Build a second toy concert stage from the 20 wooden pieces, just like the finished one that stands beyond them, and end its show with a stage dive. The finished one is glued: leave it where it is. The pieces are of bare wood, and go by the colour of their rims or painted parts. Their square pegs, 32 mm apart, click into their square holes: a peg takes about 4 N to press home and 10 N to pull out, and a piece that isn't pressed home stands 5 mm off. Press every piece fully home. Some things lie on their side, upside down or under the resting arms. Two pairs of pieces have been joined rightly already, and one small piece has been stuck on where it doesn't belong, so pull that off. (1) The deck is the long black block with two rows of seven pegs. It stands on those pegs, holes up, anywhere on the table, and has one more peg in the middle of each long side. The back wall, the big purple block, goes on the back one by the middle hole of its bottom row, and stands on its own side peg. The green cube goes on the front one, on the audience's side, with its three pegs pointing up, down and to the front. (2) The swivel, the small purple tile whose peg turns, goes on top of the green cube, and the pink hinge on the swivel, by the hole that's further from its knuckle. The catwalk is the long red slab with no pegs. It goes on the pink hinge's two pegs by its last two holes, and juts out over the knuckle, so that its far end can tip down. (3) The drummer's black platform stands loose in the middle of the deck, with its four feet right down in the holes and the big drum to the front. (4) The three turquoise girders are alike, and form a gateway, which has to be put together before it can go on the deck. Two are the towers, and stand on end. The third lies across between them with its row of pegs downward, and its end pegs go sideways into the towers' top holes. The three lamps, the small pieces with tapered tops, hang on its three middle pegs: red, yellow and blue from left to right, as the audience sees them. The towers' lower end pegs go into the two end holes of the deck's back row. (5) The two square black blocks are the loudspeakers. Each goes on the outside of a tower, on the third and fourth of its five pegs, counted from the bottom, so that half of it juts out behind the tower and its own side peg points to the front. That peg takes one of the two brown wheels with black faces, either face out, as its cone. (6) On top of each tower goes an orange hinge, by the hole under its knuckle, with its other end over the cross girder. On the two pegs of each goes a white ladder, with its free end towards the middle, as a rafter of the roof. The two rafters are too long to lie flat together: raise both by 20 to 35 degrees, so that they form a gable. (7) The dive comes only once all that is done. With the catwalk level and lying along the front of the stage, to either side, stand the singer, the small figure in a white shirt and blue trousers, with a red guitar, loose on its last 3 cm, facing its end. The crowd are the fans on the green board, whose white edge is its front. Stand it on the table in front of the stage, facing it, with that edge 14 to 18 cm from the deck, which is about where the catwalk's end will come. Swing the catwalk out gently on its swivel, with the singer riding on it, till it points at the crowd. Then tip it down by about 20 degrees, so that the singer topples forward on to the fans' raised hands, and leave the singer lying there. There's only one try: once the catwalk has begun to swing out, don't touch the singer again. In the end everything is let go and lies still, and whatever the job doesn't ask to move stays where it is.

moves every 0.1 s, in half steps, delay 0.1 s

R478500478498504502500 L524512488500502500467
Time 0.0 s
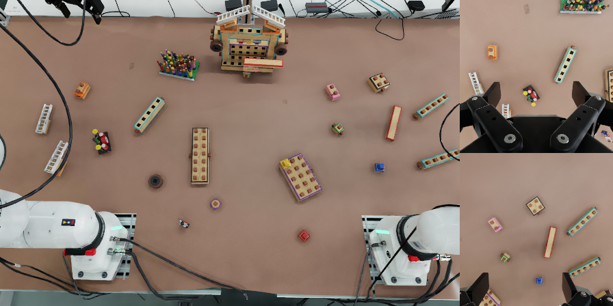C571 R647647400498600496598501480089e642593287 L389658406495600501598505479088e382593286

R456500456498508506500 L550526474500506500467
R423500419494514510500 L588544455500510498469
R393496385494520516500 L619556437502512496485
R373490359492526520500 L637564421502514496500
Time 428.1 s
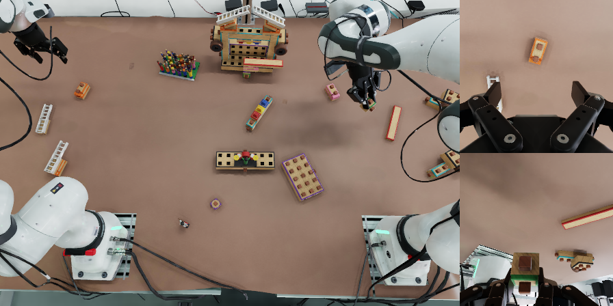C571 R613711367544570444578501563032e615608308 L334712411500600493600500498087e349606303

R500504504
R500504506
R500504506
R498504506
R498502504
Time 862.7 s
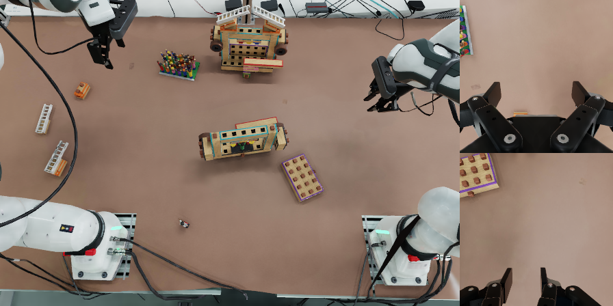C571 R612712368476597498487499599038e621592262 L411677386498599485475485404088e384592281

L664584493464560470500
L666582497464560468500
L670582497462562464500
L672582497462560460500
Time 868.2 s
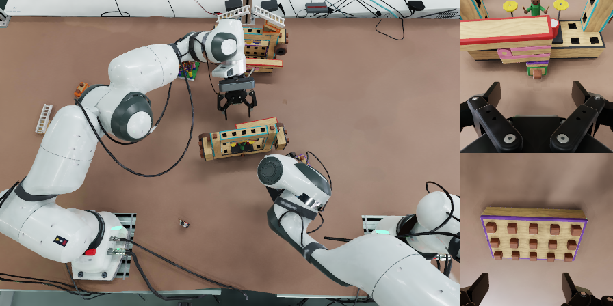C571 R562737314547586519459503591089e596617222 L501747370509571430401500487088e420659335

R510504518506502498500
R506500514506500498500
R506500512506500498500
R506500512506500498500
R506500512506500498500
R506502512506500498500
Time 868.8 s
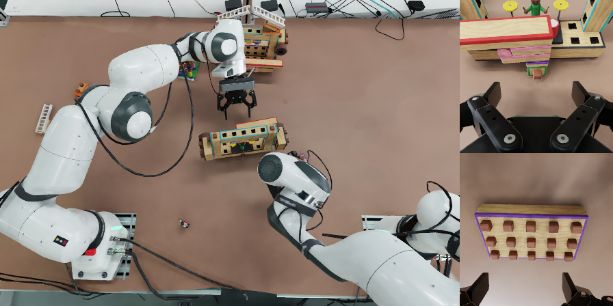C571 R563738316548586519460503592089e595618222 L501747370509571430401500487088e420659335

R504502508
R502502504
hold
R496502494
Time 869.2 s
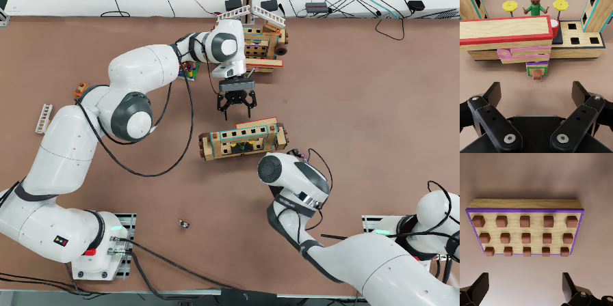C571 R564738318549584521460500592089e594620220 L501747370509571430401500487088e420659335

R496502492
R498502494
R500500496
hold
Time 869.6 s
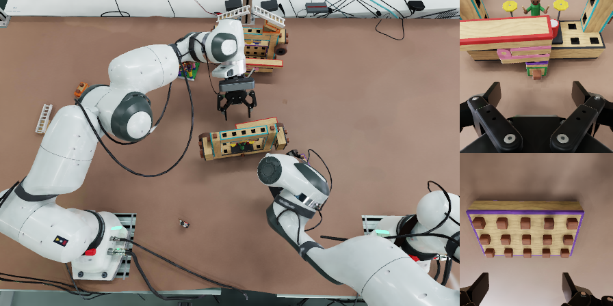C571 R564738317549585521460500592089e594620220 L501747370509571430401500487088e420659335

hold
R510516500
R518532504
R530552508
R542568514
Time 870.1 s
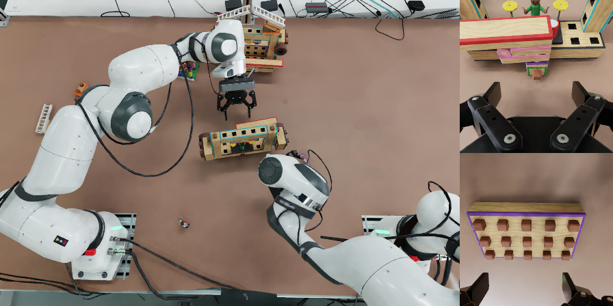C571 R564740317548585521459500591089e593621220 L501747370509571430401500487088e420659335

R544566518
R542560518
R532546516
R522534512
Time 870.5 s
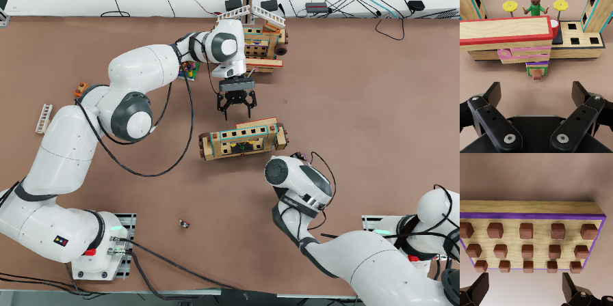C571 R570749319548585521460501592089e590622222 L501747370509571430401500487088e420659335

R514522508
R506514504
R504508502
R502506502
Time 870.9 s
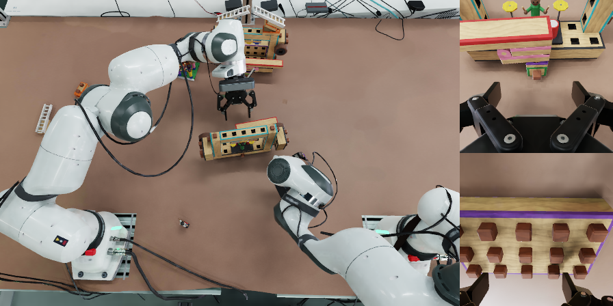C571 R572752320549585520460501592089e588623223 L501747370509571430401500487088e420659335

R502506502
R502506502
R504506502
R504504502
R502502502
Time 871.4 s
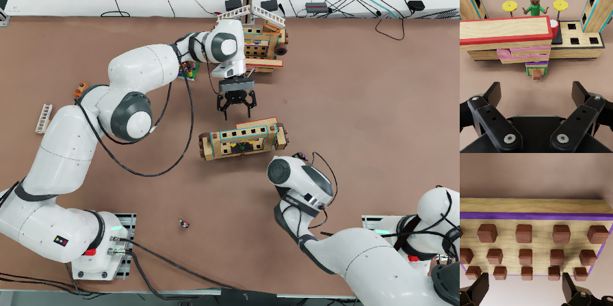C571 R572753320548585521460501592089e588623223 L501747370509571430401500487088e420659335

hold
hold
hold
hold
R500500500500500500460
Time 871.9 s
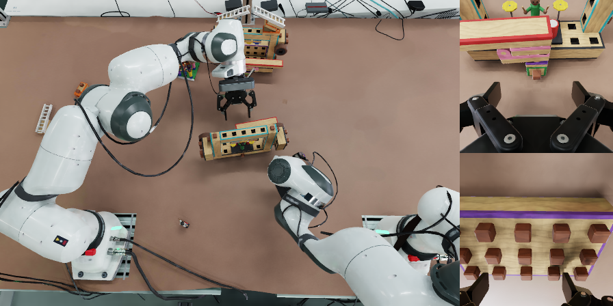C571 R572753320549585521460501592089e588623223 L501747370509571430401500487088e420659335

R500500500500500500460
R500500500500500500460
R500500498500500500460
R500500498500500500460
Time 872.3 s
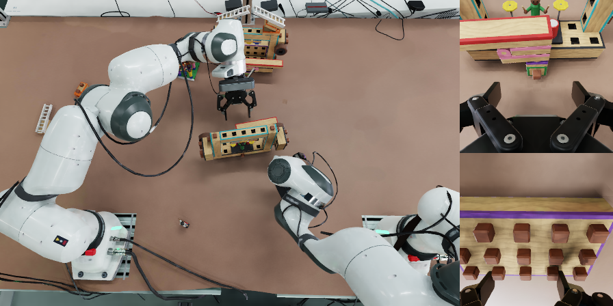C571 R572753320548585521460501592078e588623223 L501747370509571430401500487088e420659335

R500500498500500500460
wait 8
Re502480522
Re508460544
Re511442566
Re515426590
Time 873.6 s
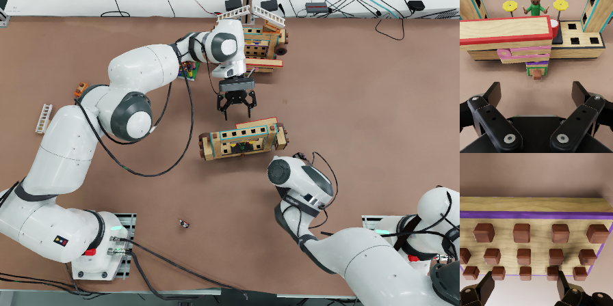C571 R572753320550584523459500591078e588621226 L501747370509571430401500487088e420659335

R498500496496504504490e521414610
R498502496494504506490e525414618
R498502496494504508490e531420618
R498500494496504508490e535428612
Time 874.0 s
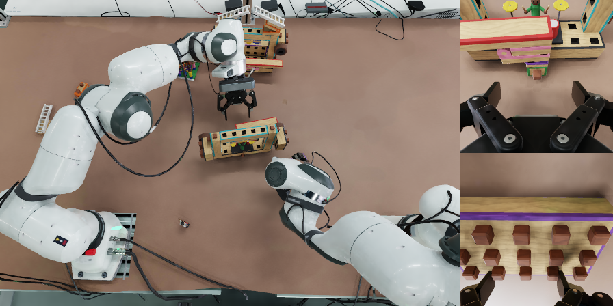C571 R572753321551583523459500591078e590614235 L501747370509571430401500487088e420659335

R498500494496502506490e535440604
R498500492e533454596
R498500492e529464590
R500500494e525474576
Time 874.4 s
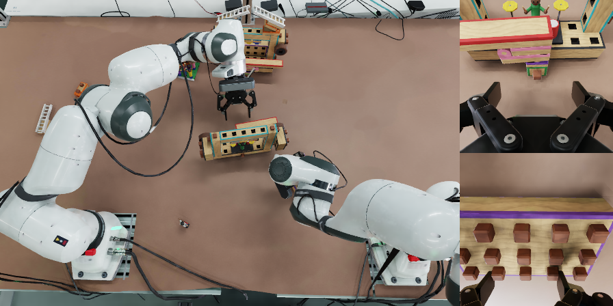C571 R572753321547586520460500592078e595605252 L501747370509571430401500487088e420659335

R500500494
R500500494
R502498496502498494490
R504500498502496492490
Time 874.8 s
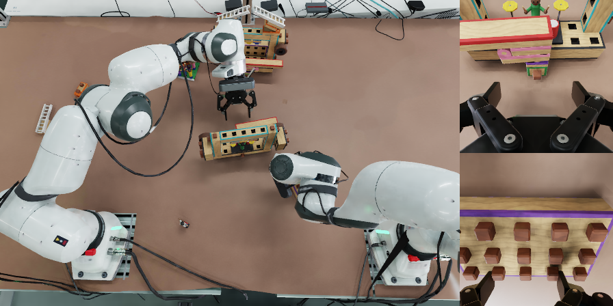C571 R571753320546587519462501592078e598602260 L501747370509571430401500487088e420659335

R504498500502496492490
R504498502502496494490
R506498502502496494490
R504500504
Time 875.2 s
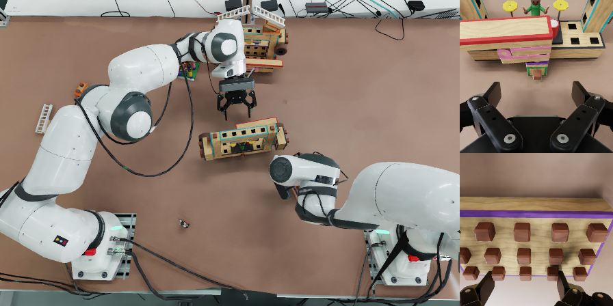C571 R571753319547586520461501592078e598602260 L501747370509571430401500487088e420659335

R504500504
R502500506
R502500508
R502500508
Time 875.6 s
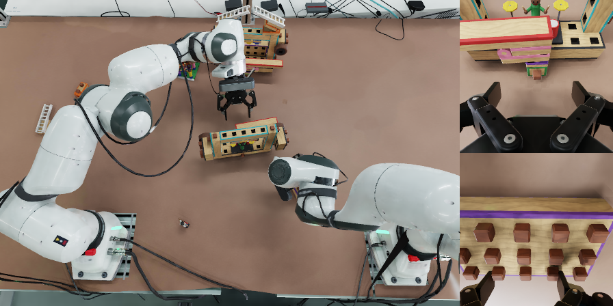C571 R572753319548585520460501591078e598602260 L501747370509571430401500487088e420659335

R502500508
R516484486
R530470462
R537438430504504504490
R535410400506508510490
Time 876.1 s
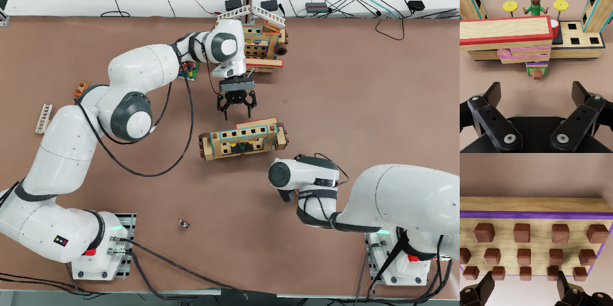C571 R575751318552582524459499591078e602600261 L501747370509571430401500487088e420659335

R499410404518522528490
R465426414526536544490
R434454439532546556490
R418472463538550558490
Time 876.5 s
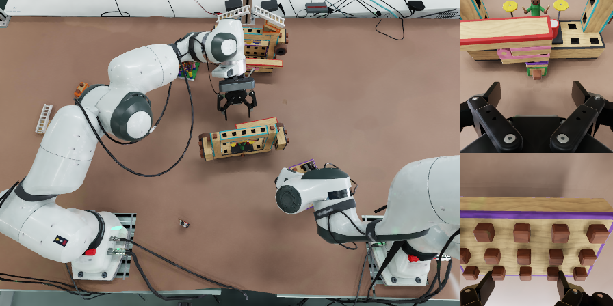C571 R573739309546583532469481593078e616593266 L501747370509571430401500487088e420659335

R410486481542550558490
R400498487546548558490
R394500489546548558490
R390502495548548560490
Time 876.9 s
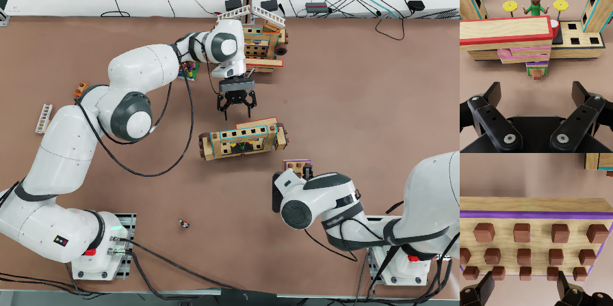C571 R561736305530586541504456590078e622592269 L501747370509571430401500487088e420659335

R388502503548548560490
R386504507546548562490
R384504509543546564490
R382504509543544568490
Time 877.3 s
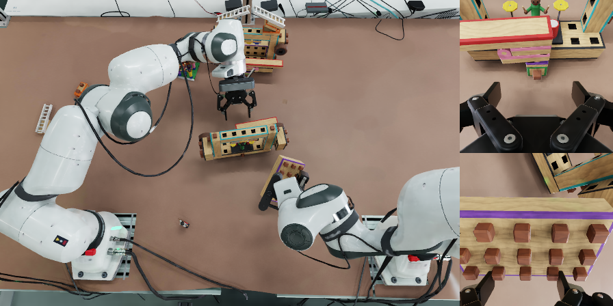C571 R546736304515582555546445570078e616594262 L501747370509571430401500487088e420659335

R380504509541544570490
R380502507539542572490
R378506509535540574490
R378510511535538578490
